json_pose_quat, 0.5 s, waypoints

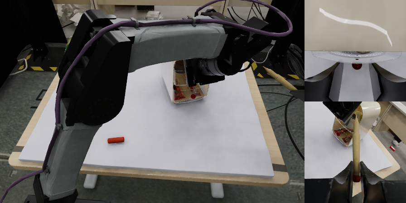R 257 -227 196, 51 86 1, 79 -47 39, 11. L 353 -4 138, 72 25 -64, 32 -95 -1, 46. Camera -116 73 557, 66 7 -75, 8 -100 -3
{"right": {"position": [0.257, -0.227, 0.196], "rotation": [0.221, -0.529, -0.464, -0.675], "gripper": 0.011}, "left": {"position": [0.353, -0.004, 0.138], "rotation": [0.074, -0.894, -0.147, -0.416], "gripper": 0.046}}

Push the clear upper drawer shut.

{"right": {"gripper": 0.000}, "left": {"position": [0.323, -0.003, 0.139], "rotation": [0.060, -0.896, -0.128, -0.420], "gripper": 0.040}}
